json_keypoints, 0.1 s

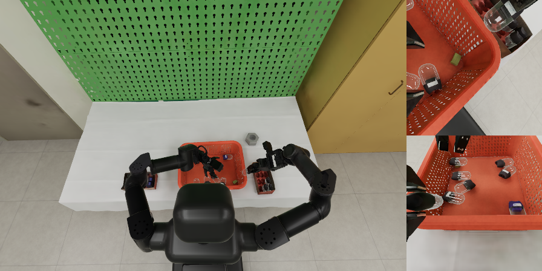R 404 -277 200, -1 61 -79, 3 -79 -61, 24. L 403 -80 163, -16 -52 -84, -81 55 -19, 52. Camera -89 -21 1403, 53 3 -85, 1 -100 -2
{"right": {"points": [405.5, -350.2, 295.2, 403.3, -259.4, 213.8, 404.4, -294.0, 187.0]}, "left": {"points": [422.2, -17.0, 263.2, 373.6, -60.0, 156.1, 432.2, -99.7, 169.6]}}

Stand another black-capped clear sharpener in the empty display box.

{"right": {"points": [402.6, -355.7, 305.3, 400.1, -284.1, 208.5, 400.7, -301.1, 198.0]}, "left": {"points": [424.1, -15.6, 260.8, 377.2, -42.5, 147.5, 430.3, -91.6, 161.1]}}
